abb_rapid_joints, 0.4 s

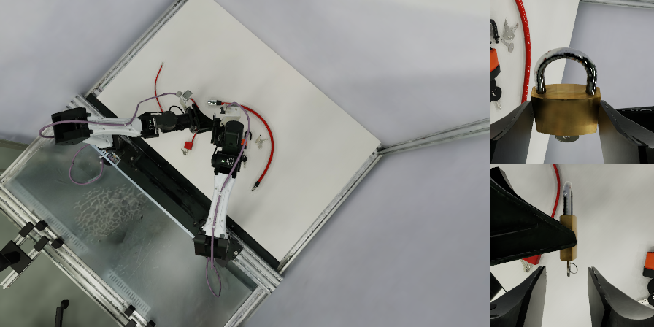R joints 31 95 85 -37 -24 3, 327 -25 227, 33 67 -66, 68 -66 -32, 31. L joints -39 87 36 33 -6 -90, 334 18 173, 81 -50 -30, 22 -21 95, 48. Camera 235 -235 1277, 6 5 -100, 66 -75 0
T_ROB_R: MoveAbsJ [31.3,94.5,85.0,-36.7,-24.1,2.8], vmax, fine, tool0;
T_ROB_R: g_MoveTo 31.2;
T_ROB_L: MoveAbsJ [-38.6,86.9,36.0,32.6,-6.0,-90.0], vmax, fine, tool0;
T_ROB_L: g_MoveTo 48.3;

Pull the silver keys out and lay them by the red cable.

T_ROB_R: MoveAbsJ [31.5,93.8,82.9,-35.3,-23.8,3.0], vmax, fine, tool0;
T_ROB_R: g_MoveTo 32.0;
T_ROB_L: MoveAbsJ [-38.6,86.9,36.0,32.8,-6.0,-90.0], vmax, fine, tool0;
T_ROB_L: g_MoveTo 4.8;
